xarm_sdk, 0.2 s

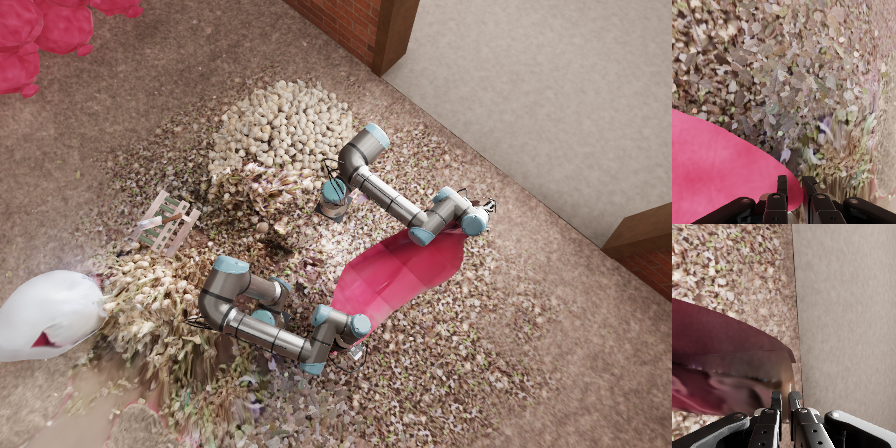R -616 -462 612, -23 -57 -79, -29 -74 61, 9. L -308 309 461, 20 50 -84, 32 78 54, 16. Camera -276 161 1927, 12 -23 -97, -89 -46 0
right.set_servo_cartesian([-616.0, -461.6, 611.6, 142.3, 0.1, -21.7])
right.set_gripper_position(84)
left.set_servo_cartesian([-308.2, 308.9, 460.9, 147.6, 0.0, 158.0])
left.set_gripper_position(154)

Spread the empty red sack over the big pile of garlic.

right.set_servo_cartesian([-617.2, -451.8, 624.0, 141.4, -0.1, -23.6])
right.set_gripper_position(2)
left.set_servo_cartesian([-292.7, 291.9, 466.7, 147.6, 0.0, 156.1])
left.set_gripper_position(2)
